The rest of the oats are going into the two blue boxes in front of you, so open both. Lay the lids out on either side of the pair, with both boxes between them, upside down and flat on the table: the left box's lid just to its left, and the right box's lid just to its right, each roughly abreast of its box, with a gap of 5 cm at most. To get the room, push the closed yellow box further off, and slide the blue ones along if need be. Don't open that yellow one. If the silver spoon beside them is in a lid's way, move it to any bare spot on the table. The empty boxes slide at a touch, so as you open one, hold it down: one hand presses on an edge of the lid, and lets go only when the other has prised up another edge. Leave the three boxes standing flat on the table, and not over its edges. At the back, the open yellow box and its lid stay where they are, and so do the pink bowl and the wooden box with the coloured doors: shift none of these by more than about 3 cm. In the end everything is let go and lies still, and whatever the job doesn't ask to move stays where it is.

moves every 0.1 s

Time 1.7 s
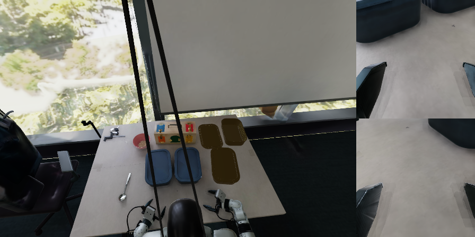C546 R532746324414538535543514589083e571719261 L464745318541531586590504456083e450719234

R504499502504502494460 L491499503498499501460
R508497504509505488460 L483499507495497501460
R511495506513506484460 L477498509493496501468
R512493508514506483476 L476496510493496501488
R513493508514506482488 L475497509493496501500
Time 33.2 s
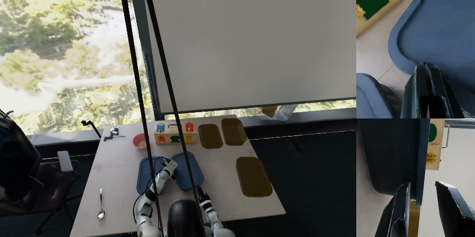C546 R520734338467513593495401512024e558726254 L486732370536557574577527442000e449714302

L499504498
L499504499
R499500502 L499504499
R498500505 L499503499
R497500507 L499503499
R497501507 L499503499
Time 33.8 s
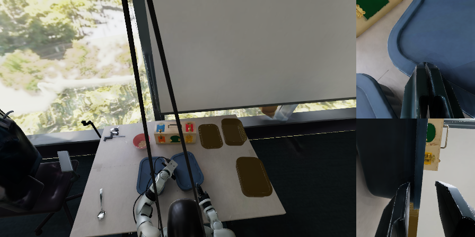C546 R520734340467513593494401511024e557727256 L486732370536557574577527442000e449714301

R498501504 L499503499
R499501502 L499503498
R499500500 L500503498
R499500499 L500503498
L500503498
R499499498 L500503497
R500496498 L501502498
R500493498 L501502498
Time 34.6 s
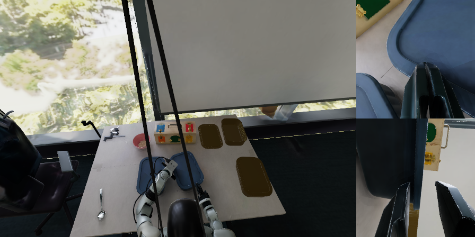C546 R520733340467513593495401512024e557727257 L486732370535557574577527442000e449714302

R501492499 L502501498
R502491499 L503501498
R502490499 L503500498
R502489500 L503500499
R502491500 L503500499
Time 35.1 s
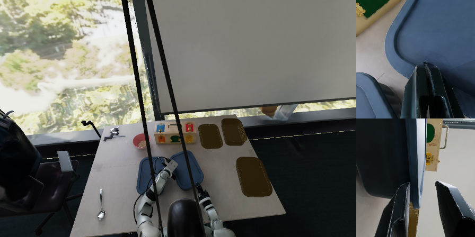C546 R520731340466514593494401513024e558727257 L486732370534558574577527442000e450714302

R503490500 L504499499
R503489501 L503498500
R502490501 L503498500
R501493501 L502498501
R501495500 L502498500
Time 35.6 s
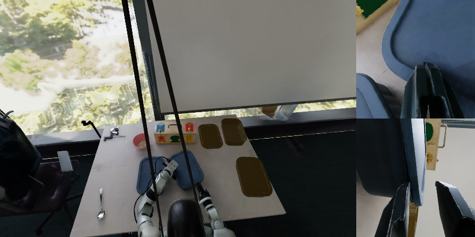C546 R520729340467515593495401514024e558727257 L486733370535559573577527442000e450714302

R501495500 L502498500
R501495501 L502498500
R501496500 L502499500
R501497500
R500498500
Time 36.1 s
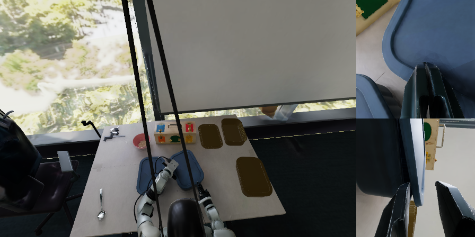C546 R520728340467514593494401513024e558727257 L487732370535559573577527442000e450714302

hold
hold
R499499504 L501499499
R498499507 L501499497
R498500506 L501499497
R499503506 L502499498
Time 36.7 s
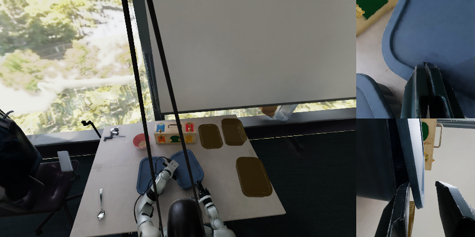C546 R520727342467512594494401511024e558727259 L487732370534559574577528442000e450714302

R499503507 L502499499
R498502508 L502499499
R498502507 L502499499
R498502508 L502499500
R499503506 L502499500
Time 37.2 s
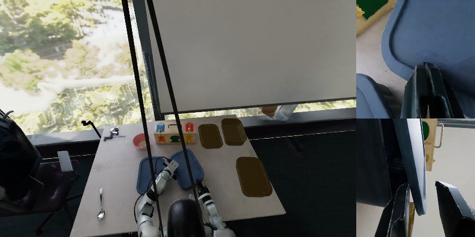C546 R520727345467512594494401511024e558728262 L487732370534559573577528442000e451714302

R499503504 L502500500
R499503501
hold
hold
hold
R499503501500500500476
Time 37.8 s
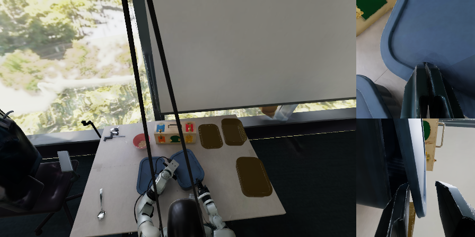C546 R520727345467513594495401512024e557728262 L487732370535559573577527442000e451714302

R500504501500500500476
R500503500501500500490 L498497498501500500500
R499504500500500500493 L495497496502500499500
R499500500500500500493 L489487494507500497500
R500497499499500500493 L484477494512500494500
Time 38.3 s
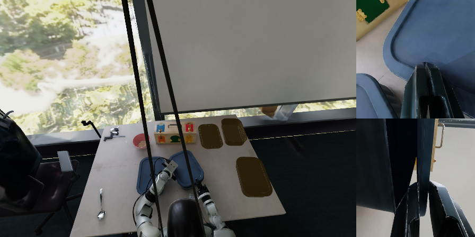C546 R519728345467512594495401511008e557728263 L486730368537555575577527442000e448715300

R500497499 L487479497511499496500
R501491499 L489470499514500495500
R501486500 L488463500517500493500
R501477500 L484457498520500492500
R501472500 L484455497521500492500
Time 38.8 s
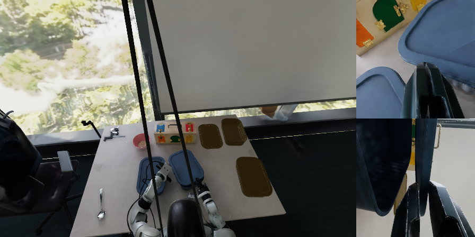C546 R519722345466513593495401512007e557728264 L479722365540540582580529447000e443718293

R502481500 L489464500516500495500
R502492499 L496474502511500497500
R502499500 L499484503507500499500
R502500500 L499487502506499499500
R502500500 L499488502505499500500
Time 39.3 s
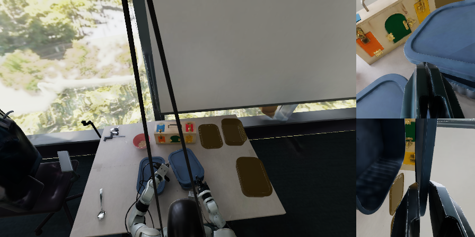C546 R519719345467513593495401512007e557728265 L478717365542531585581530449000e441719291

R502500500 L498489502505499500500
L498492502503499500500
L499494501
L499497501
hold
